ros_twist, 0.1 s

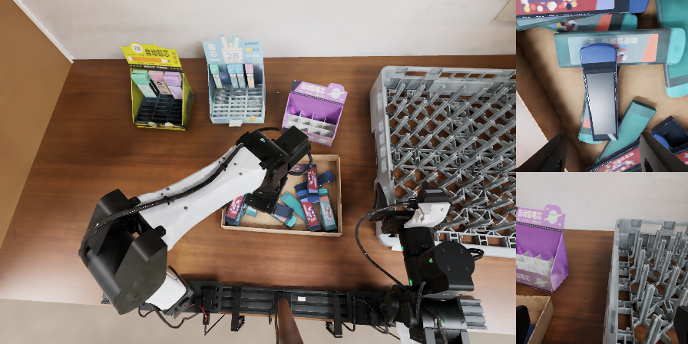R 239 -241 174, 99 4 -14, 5 -100 2, 93. L 231 44 96, 0 1 -100, 94 -33 -1, 44. Camera 40 10 750, 37 9 -93, 5 -100 -7

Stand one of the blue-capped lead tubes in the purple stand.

right_twist: {linear: {x: 0.000, y: 0.000, z: 0.000}, angular: {x: 0.00, y: 0.00, z: 0.00}}
right_gripper: {position: 0.093}
left_twist: {linear: {x: -0.003, y: -0.002, z: -0.008}, angular: {x: 0.03, y: 0.02, z: -0.73}}
left_gripper: {position: 0.043}
